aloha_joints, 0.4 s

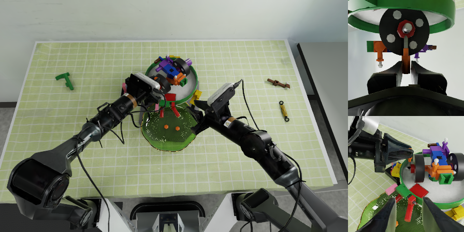R joints 28 61 -48 35 19 -39, 284 -90 292, 67 59 -45, 66 -75 1, 26. L joints -25 96 -57 33 -22 -30, 427 33 228, 76 -59 -29, 61 79 -2, 12. Camera -3 1 868, 41 -4 -91, -4 -100 3
[-0.439, 1.674, -0.998, 0.568, -0.380, -0.523, 0.12, 0.497, 1.065, -0.831, 0.611, 0.332, -0.684, 0.26]

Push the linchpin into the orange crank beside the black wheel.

[-0.436, 1.686, -0.995, 0.566, -0.380, -0.517, 0.00, 0.497, 1.065, -0.831, 0.611, 0.332, -0.684, 0.27]
